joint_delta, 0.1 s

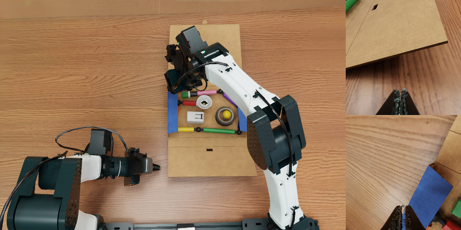R joints 27 128 106 -49 -24 8, 422 36 79, 7 49 -87, 39 -81 -43, 0. L joints -4 96 21 -5 64 80, 184 87 27, 2 -90 -43, -100 -1 -2, 0. Camera 20 33 895, 36 0 -93, -3 -100 -1

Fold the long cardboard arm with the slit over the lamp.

R499509482519532505500 L496500497499499497501
